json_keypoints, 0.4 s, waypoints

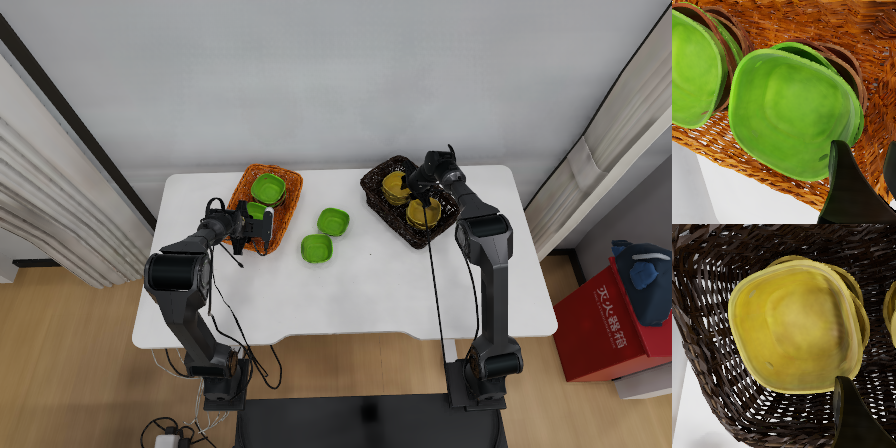R 512 -175 132, 25 21 -95, -86 -40 -31, 27. L 378 288 141, 40 -2 -91, -91 7 -40, 24. Camera -188 31 1152, 50 1 -87, 0 -100 -1
{"right": {"points": [482.7, -200.1, 245.7, 532.6, -165.8, 139.5, 492.1, -184.4, 124.8]}, "left": {"points": [329.5, 290.1, 250.8, 357.8, 289.7, 132.1, 398.3, 286.6, 150.0]}}

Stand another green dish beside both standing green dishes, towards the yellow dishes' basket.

{"right": {"points": [482.7, -200.0, 245.9, 532.4, -165.9, 139.5, 492.2, -184.3, 125.0]}, "left": {"points": [342.5, 288.7, 225.8, 367.6, 283.8, 106.4, 409.7, 280.6, 124.1]}}
